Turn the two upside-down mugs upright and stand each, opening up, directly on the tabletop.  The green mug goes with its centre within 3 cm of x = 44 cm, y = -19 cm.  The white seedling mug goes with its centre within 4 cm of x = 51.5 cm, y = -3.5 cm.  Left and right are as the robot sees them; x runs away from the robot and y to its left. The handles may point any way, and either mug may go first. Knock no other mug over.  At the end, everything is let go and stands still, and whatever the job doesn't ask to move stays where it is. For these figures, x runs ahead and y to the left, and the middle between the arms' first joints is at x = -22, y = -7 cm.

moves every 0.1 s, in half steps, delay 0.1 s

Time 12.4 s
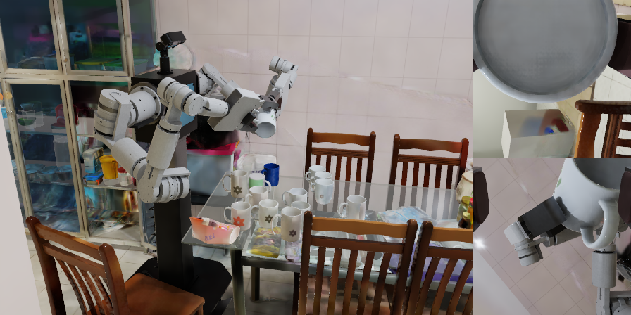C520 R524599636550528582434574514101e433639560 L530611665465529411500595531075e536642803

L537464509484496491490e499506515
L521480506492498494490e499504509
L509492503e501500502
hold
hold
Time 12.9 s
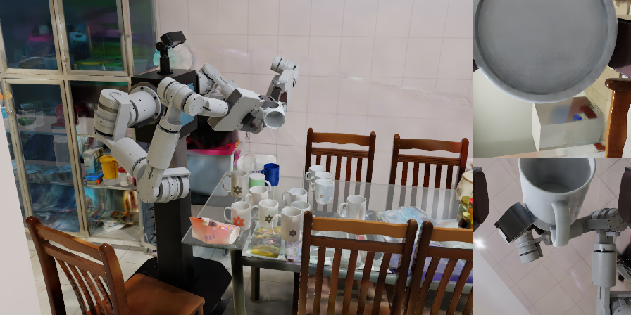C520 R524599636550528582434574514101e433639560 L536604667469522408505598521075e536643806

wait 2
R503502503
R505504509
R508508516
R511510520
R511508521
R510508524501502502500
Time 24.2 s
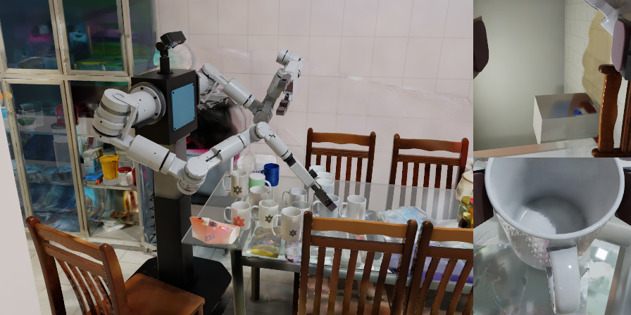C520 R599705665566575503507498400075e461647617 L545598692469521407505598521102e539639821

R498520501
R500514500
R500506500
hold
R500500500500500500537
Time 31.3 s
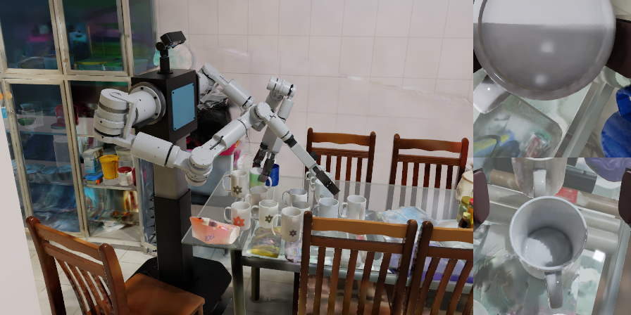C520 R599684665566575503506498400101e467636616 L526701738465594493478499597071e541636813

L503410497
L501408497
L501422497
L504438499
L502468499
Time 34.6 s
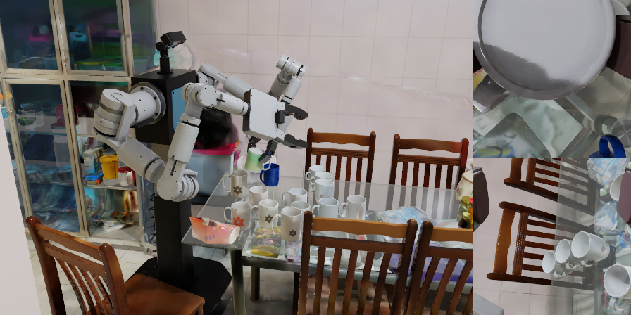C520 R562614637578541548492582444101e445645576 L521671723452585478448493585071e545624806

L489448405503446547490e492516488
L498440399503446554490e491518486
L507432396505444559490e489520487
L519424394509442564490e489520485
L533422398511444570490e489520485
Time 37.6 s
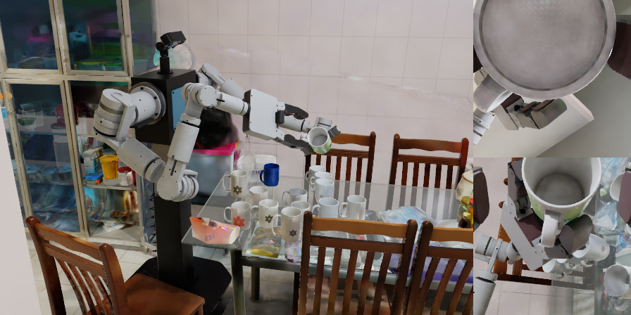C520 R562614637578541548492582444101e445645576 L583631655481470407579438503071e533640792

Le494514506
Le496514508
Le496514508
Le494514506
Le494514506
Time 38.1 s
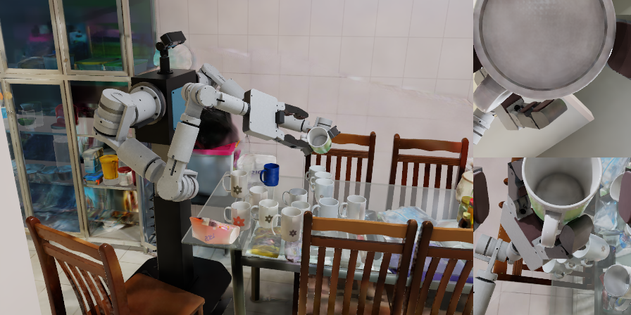C520 R562614637578541548492582444101e445645576 L583631655480470406578438503071e533640792

Le496514508
Le496514508
Le494514506
Le494514506
Le496514508
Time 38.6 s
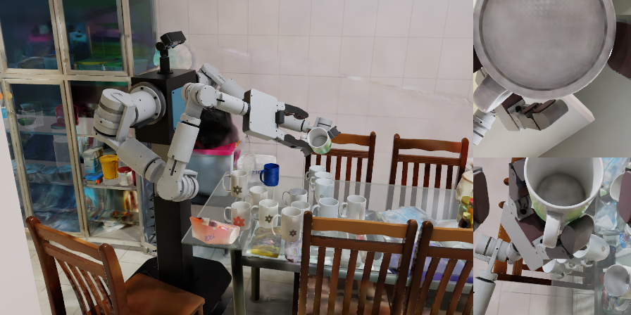C520 R562614637578541548492582444101e445645576 L583631655481470406578438503071e533640792

Le496514508
Le494514506
Le494514506
Le494514508
Le496514508
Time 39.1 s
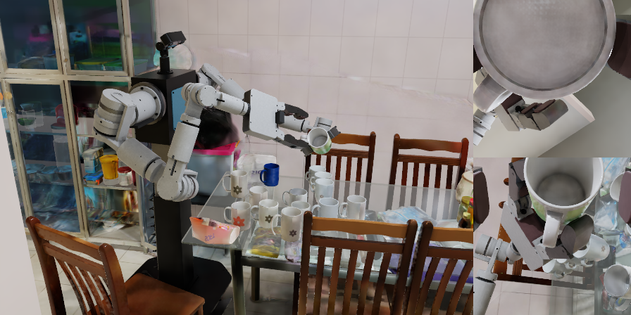C520 R562614637578541548492582444101e445645576 L583631655481470407579438503071e533640792

Le494514508
Le494514506
R506504500500496500500 Le492514503
R511508501499492503500 Le493514504
R518510498497490505500 Le495514504
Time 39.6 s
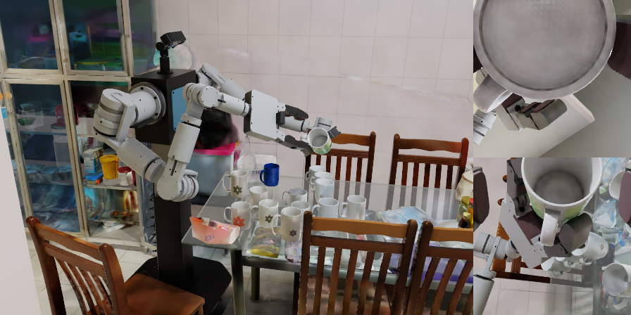C520 R563616637576542550492582443101e445644576 L583631655481470406578438503071e533640792

R522510497497488505500 Le496514506
R523512499499488504500 Le496514506
R523510501499490504500e523478511 Le495514504
R521512506499492504500e522484516 Le496514506
R519510513501494502500 Le496514506
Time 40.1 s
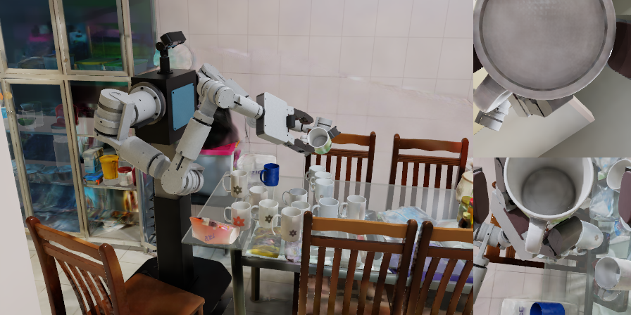C520 R568619637569546556494581441101e449640576 L583631655481470406578438503071e533640792

R518510515 Le496514506
R518512515 Le496514506
R510506511 Le496514506
R510506509 Le496514506
R512508511 Le496514506
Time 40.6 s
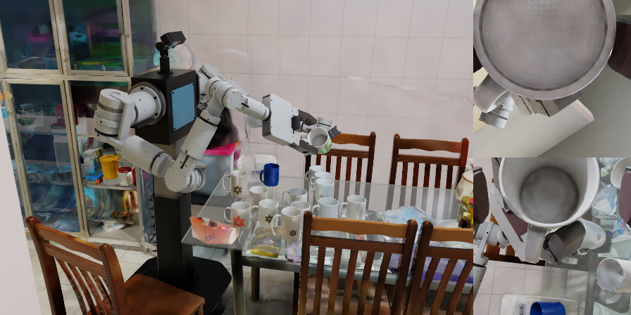C520 R572621640568546558495581441101e452639579 L583631655481470407579438503071e533640792

R510510511 Le496514506
R510508509e510504518 Le496514506
R511506507e511504520 Le496514506
R510504511 Le496514506
R507506508 Le496514506
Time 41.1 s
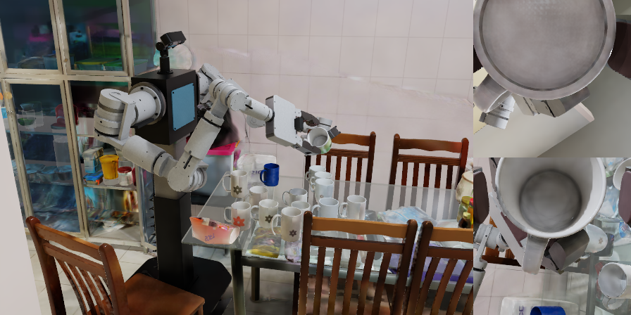C520 R575623642568546558495581441101e453640582 L583631655481470407579438503071e533640792

R506506506 Le496514506
R506506506 Le496514506
R506504506 Le496514506
R506504506 Le496514506
R506504504 Le496514506
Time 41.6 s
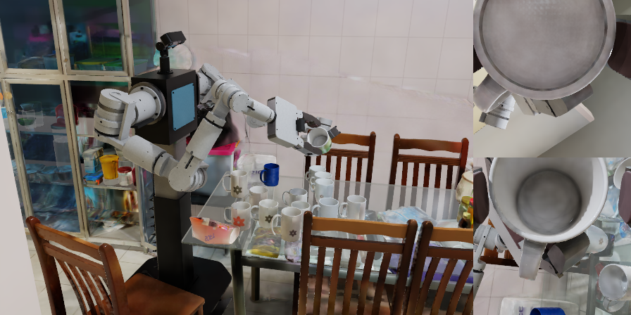C520 R577624644568546558495581441101e454640584 L583631655481470407579438503071e533640792

R504504505 Le496514506
R503502503e506502513 Le496514506
R503502503e509502514 Le496514506
R504502505 Le496514506
R503502503 Le496514506
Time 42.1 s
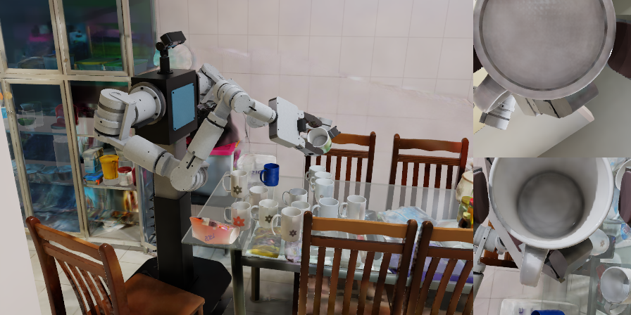C520 R578625645568546558495581441101e455641586 L583631655481470407579438503071e533640792

R503502503 Le496514506
R503502503 Le496514506
R503502503 Le496514506
Le496514506
R501500502500500500460 Le496514506
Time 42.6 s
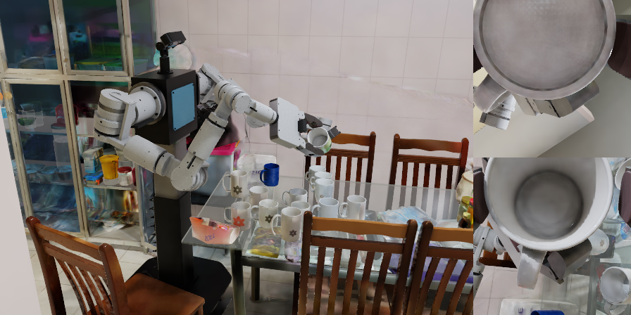C520 R578626645568546558495581441101e455641586 L583631655481470407579438503071e533640792

R500500500500500500460 Le496514506
R503502501500500500460 Le496514506
R504504501498500501460 Le496514506
R503502503500500500460 Le496514506
R503502501500500500460e504504513 Le496514506
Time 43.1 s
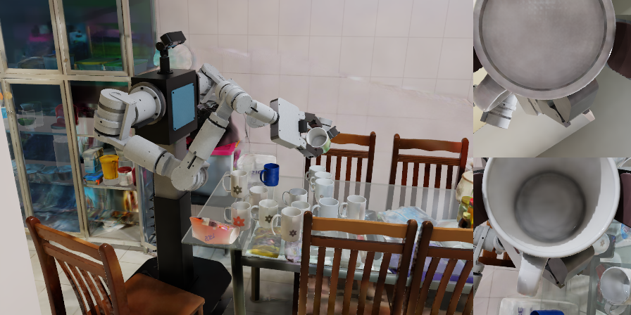C520 R579626646567546558495581441069e455641587 L582631655480470407579438503071e533640791

R503502503e506502513 Le496514506
R503500503 Le496514506
Le496514506
Le496514506
Le496514506
Le496514506
L500500500500500500540e492516503
L500500500500500500540e493516504
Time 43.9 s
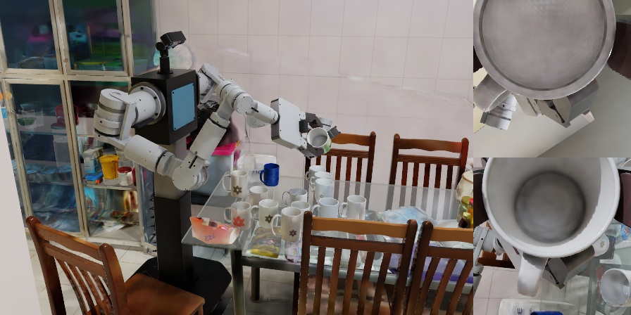C520 R580626647568546558496581441070e456641588 L583631655480470407579438503071e533641792

L500500500500498500540e494516506
Le494516508
L496506501e500498500
Le503492497
L500496500500500500509e501496497
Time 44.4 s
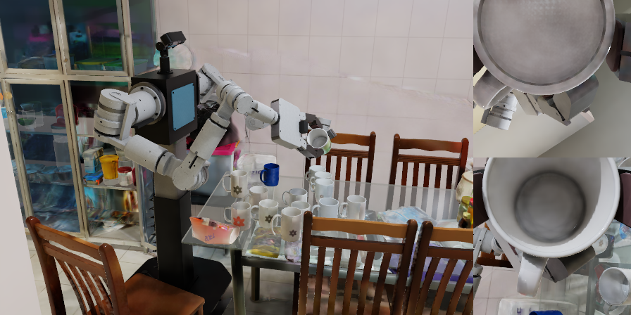C520 R580627646567547557495580441070e456641588 L582631655481470407579438503100e532643793

Le501496497
hold
hold
hold
hold
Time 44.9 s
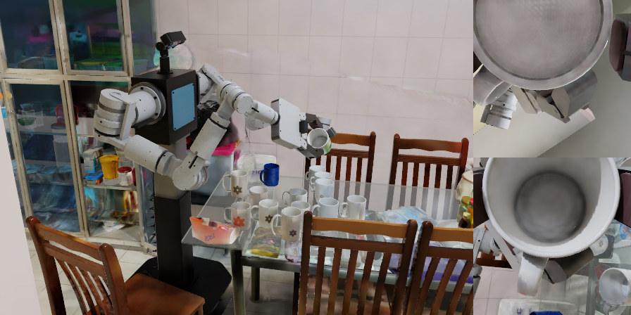C520 R580627646567546557495581441070e456641588 L582630655481470407578438504102e533643795

L513522551e515490525
L533556649e529484575
L542556676e531482585
L527528594e516486541
L507506521e505490503
Le504492492
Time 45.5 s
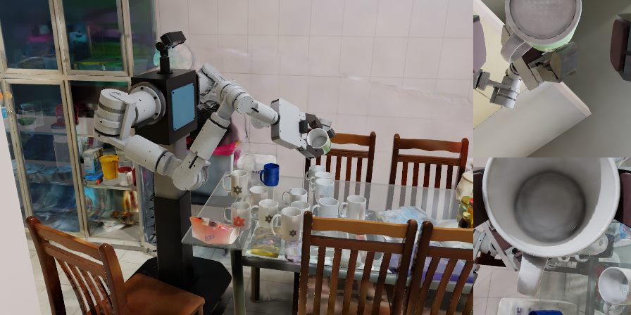C520 R579627646567547558495580441070e456641588 L588639681481470406579439504101e536642807

Le502492493
Le502492493
hold
hold
R502524506496502506490e504498507
R506588519480504517490e515494527
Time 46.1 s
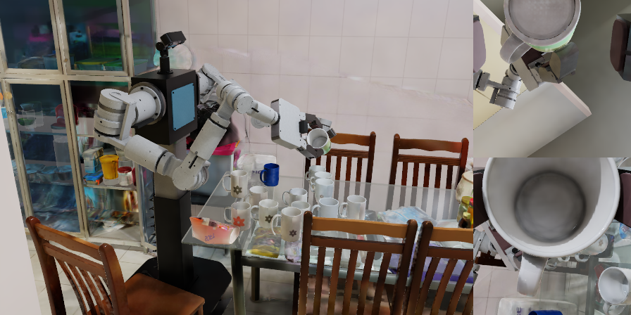C520 R580629646567548556493580440070e458641591 L588639681481470406579438504102e536642806

R507660527464508531490e530486551
R498698518448512539490e539480573
R485690494434518537490e543474591
R478648465425524529490e540472600
R478586446426524518490e532472601
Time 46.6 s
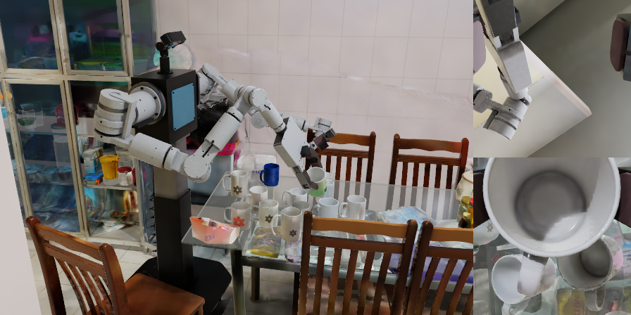C520 R578674643551585511462534414070e465637607 L588639681481470406579438504102e536642806

R482524441432522506490e524474591
R489486453446520497490e514480573
R494478475469512496490e507488546
R497488492489504497490e502494518
hold
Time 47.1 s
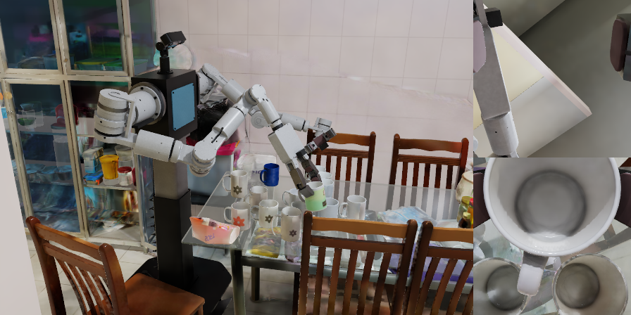C520 R575674633550582471449500414070e469632623 L588639681481470406579438504102e536642806

hold
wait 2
R502508499501500502490
R502514499502500506490
R502522499502500506490
R504526499502498506490
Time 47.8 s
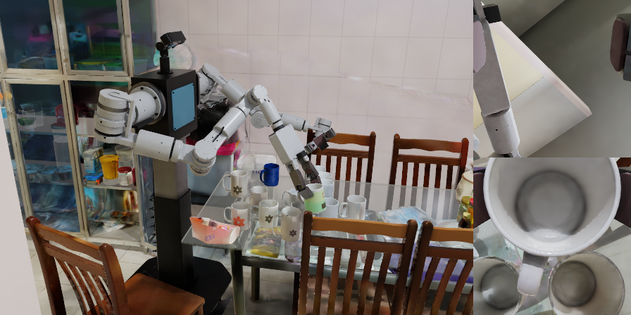C520 R575677632547583471448499414070e469632623 L588639681481470406579438504102e536642806

R502520499
R501518497501500504490
R502524499503500503490
R499526498503500503490e499496485
R499526498502500506490e502494487
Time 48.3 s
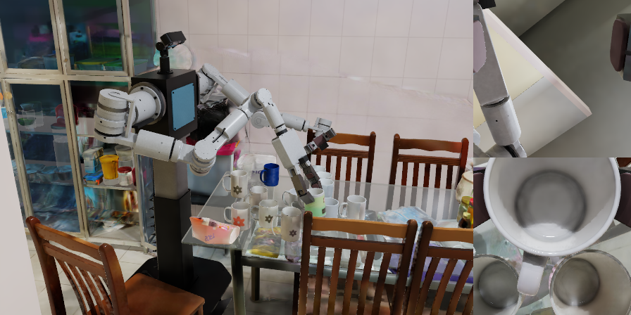C520 R576683633544586473450499414070e469632623 L588639681481470406579438504102e536642806

R502524493502500506490
R503524497
R502526499501500504490
R502526499502500506490
R501524497504500505490
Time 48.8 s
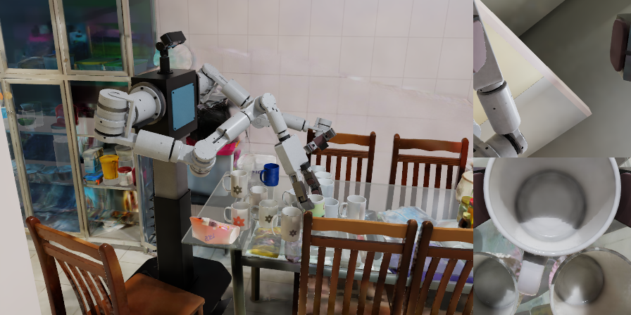C520 R576690632541588475449499414070e469631622 L588639681481470406579438504102e536642806

R502524499
R502526499501498504490
R500526500502498506490
R500526500
R502526499503500503490
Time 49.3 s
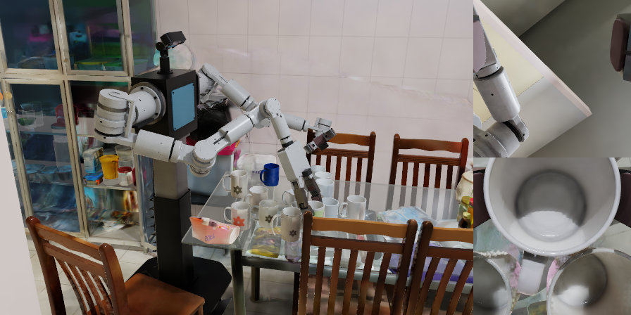C520 R577696631537590477450499414070e469631622 L588639681481470406579438504102e536642806

R502514499e503490491
R499514498501500504490e503488491
R499516498
R501514497
R500514500501500504490
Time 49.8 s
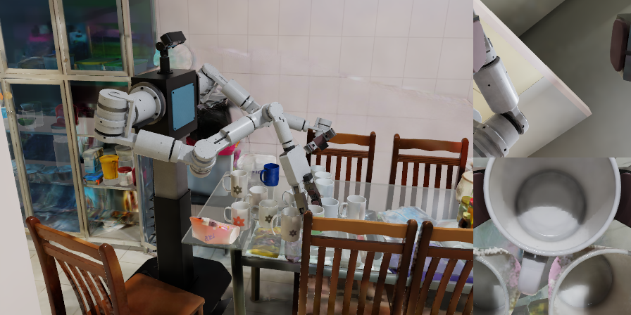C520 R577700632536591479450499413070e469631621 L588639681481470406579438504102e536642806

R500516500
R500514500503500501490
R498514501503500503490
R497514499
R496512501
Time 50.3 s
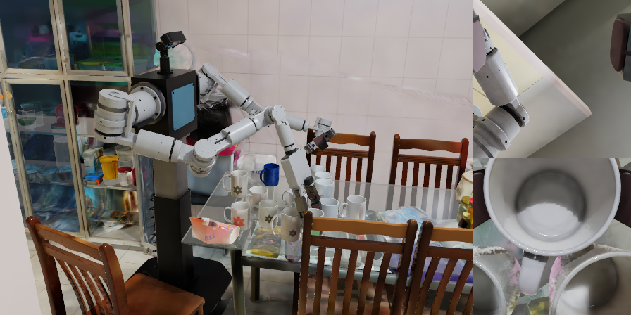C520 R576705631532592480450499414070e470630622 L588639681481470406579438504102e536642806

R499508503501498504490
R496508501e504488494
R496504501e502492493
R496504501501500502490
R496504499503502503490
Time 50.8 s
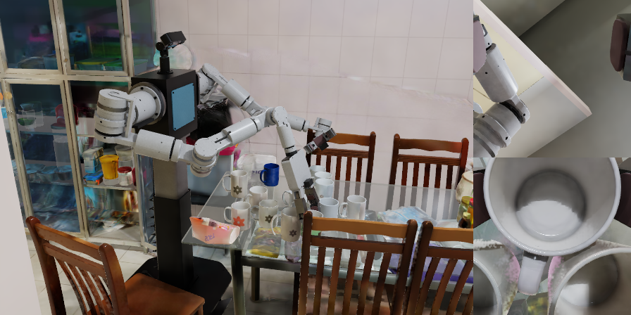C520 R575707632531593481451499413070e470629621 L588639681481470406579438504102e536642806

R496502499
R496500501501500502490
R496500501501500504490
R497500499
R497500503
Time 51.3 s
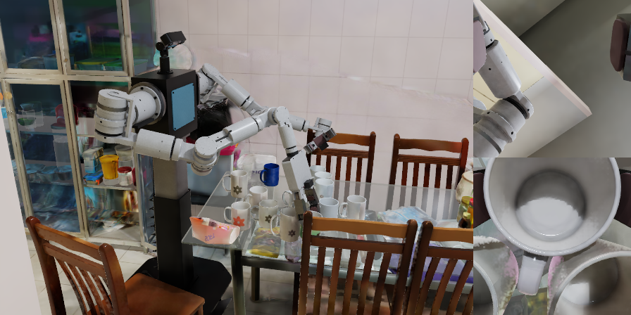C520 R575707632528594482450499414070e470628622 L588639681481470406579438504102e536642806

R496500501501502502490
R496500501
R495500504
R496500501501502502490
R496502501
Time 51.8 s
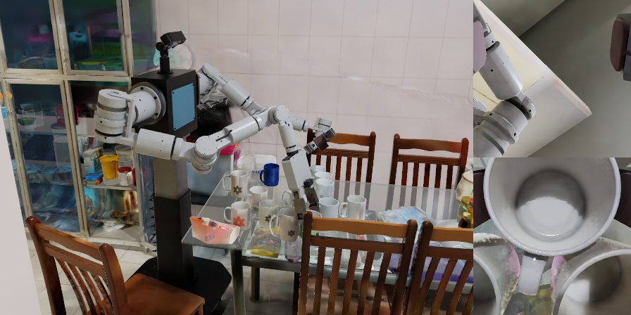C520 R574707632527595482448499414070e471628623 L588639681481470406579438504102e536642806

R495502504e500498494
R495500504e501498489
R496500499500502500490
hold
hold
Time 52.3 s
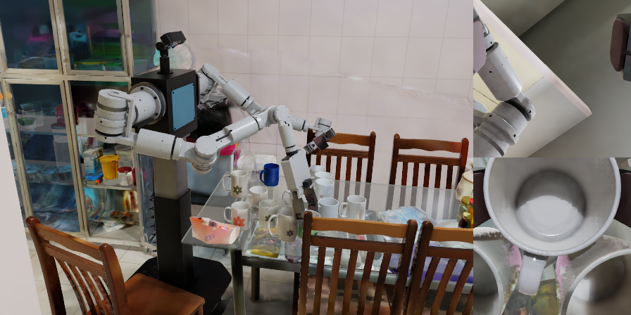C520 R573707633526595483448499415070e471628624 L588639681481470406579438504102e536642806

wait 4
R500502500
R499504498
R499504498
R500502500500500500534
R501500502500500500534
R500500500500500500534
hold
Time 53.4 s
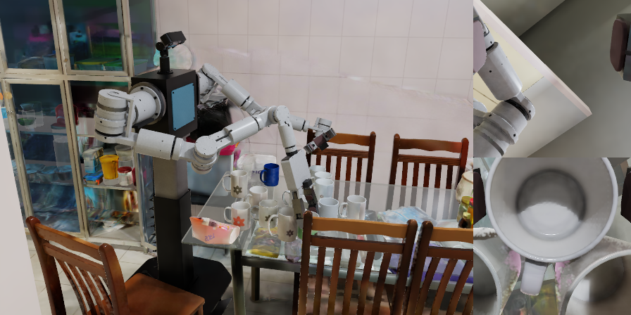C520 R573707633527595483448499415094e471628623 L588639681481470406579438504102e536642806

hold
hold
hold
hold
hold
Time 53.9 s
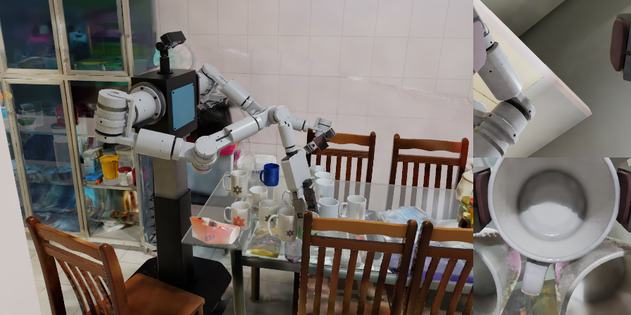C520 R573707633527595483448499415093e471628623 L588639681481470406579438504102e536642806

hold
hold
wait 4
R500492500
R500482500
R500472500496500495500
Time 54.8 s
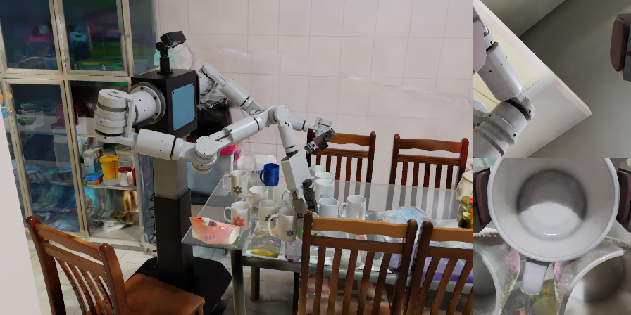C520 R573706632527595482447499415093e470628623 L588639681481470406579438504102e536642806

R501460504495500491500e497502478
R501448504494500487500e496506470
R501438496490500482500
R500434500490498482500
R498434501490498482500
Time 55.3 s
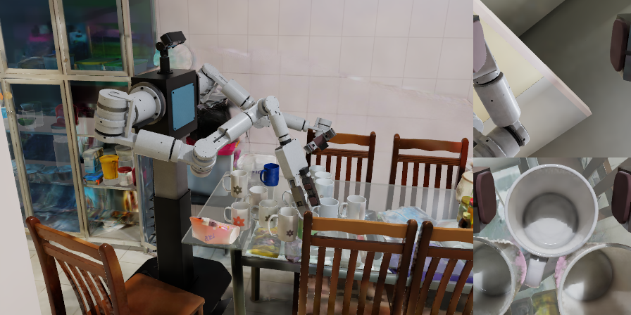C520 R573691633538589476448499415093e470630620 L588639681481470406579438504102e536642806

R501442502490500484500
R499454503492500488500
R501476502496500493500
R500494500
hold
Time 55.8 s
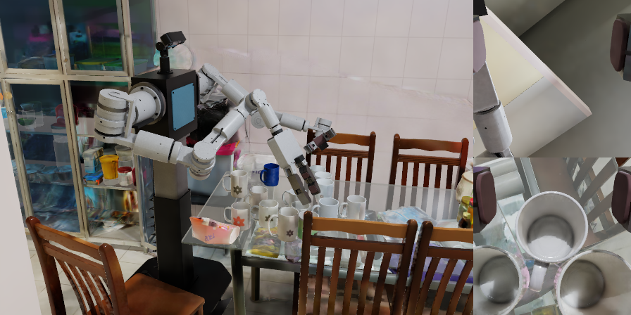C520 R573682633546584471448499415093e469631619 L588639681481470406579438504102e536642806

hold
hold
hold
hold
hold
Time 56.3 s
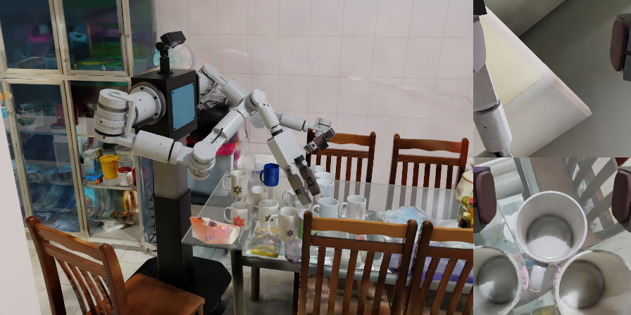C520 R573682633546584471448499415093e469632619 L588639681481470406579438504102e536642806

hold
hold
hold
hold
hold
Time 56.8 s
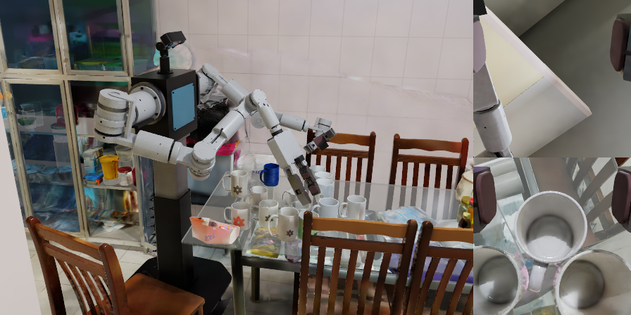C520 R573682633546584471448499415093e469632619 L588639681481470406579438504102e536642806

hold
hold
hold
hold
hold
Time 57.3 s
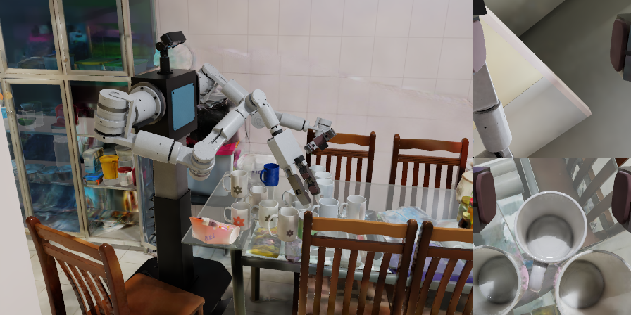C520 R573682633546584471448499415093e469632619 L588639681481470406579438504102e536642806

done
